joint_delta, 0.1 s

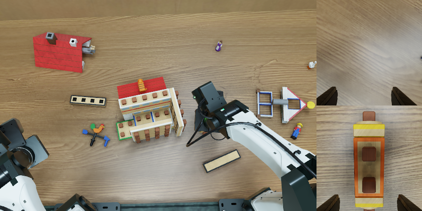R joints 28 88 50 -39 7 32, 274 -134 67, 25 -2 -97, -9 -100 -1, 51. L joints 39 55 50 -61 4 7, 175 380 172, 36 21 -91, 51 -86 1, 46. Camera 34 36 906, 34 -1 -94, -3 -100 0

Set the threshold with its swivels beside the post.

R491510493518500484501 L500500500500499501501
